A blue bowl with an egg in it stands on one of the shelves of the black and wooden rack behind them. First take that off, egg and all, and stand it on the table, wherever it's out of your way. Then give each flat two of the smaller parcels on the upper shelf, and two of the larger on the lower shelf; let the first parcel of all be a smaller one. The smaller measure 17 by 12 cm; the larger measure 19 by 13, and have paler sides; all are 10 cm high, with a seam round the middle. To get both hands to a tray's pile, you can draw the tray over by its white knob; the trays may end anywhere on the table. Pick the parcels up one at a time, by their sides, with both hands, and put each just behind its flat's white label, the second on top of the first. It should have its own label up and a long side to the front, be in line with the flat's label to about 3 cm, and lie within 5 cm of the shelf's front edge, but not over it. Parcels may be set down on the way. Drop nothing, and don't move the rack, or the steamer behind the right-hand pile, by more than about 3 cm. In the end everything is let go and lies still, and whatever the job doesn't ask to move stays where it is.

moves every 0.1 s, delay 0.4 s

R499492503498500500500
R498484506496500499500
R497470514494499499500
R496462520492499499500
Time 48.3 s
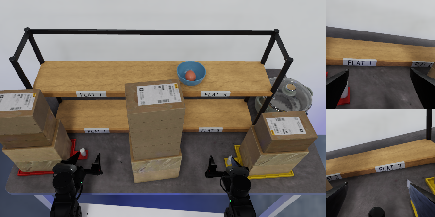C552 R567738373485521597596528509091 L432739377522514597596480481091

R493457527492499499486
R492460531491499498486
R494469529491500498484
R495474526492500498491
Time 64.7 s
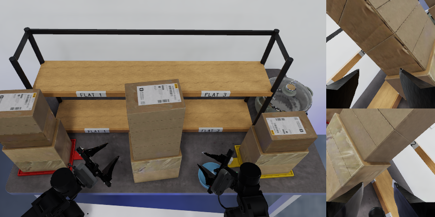C552 R541712358429522567540433563045 L463701361568494573556567452058

R486477490517490494500 L513486486513508513500
R486477489518491494500 L513486486513508513500
R486477487518491494500 L513487485513507513500
R487476488518491494500 L513488485514507513500
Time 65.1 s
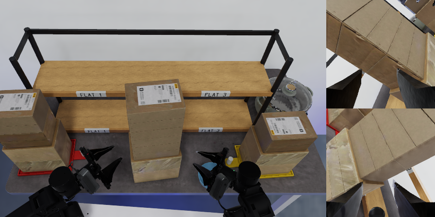C552 R535703355421515560525419553046 L468695355576494564541582459051

R488478488517491495500 L511488486514507512500
R489481488515492496500 L510490488512506511500
R492485491511495497500 L508493491509505509500
R494488494509496497500 L507495493508504507500
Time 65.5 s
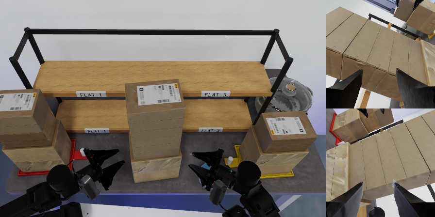C552 R529695349414509551512408536046 L473689349584496554524592470050

R495490495508497497500 L506495494507504506500
R496492495507497498500 L506495494505503505500
R497494495506497498500 L506496495504503505500
R497495497504498499500 L505498496503502504500
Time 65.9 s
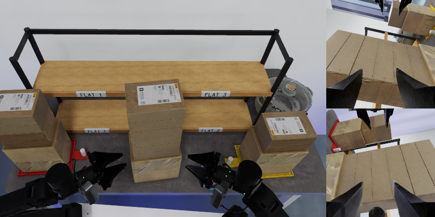C552 R526688344410505543505402521046 L476685344588498547511598482050

R496495496504498499500 L505498497503502504500
R497494496504498499500 L505497496504502504500
R497494497505498499500 L505496496504502504500
R498497499503499499500 L504498498502501503500
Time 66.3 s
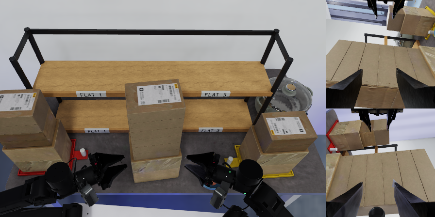C552 R525685342408503540502401513046 L477683342590499543506599489050

L504500500
L503501500
L503500500
L503500501
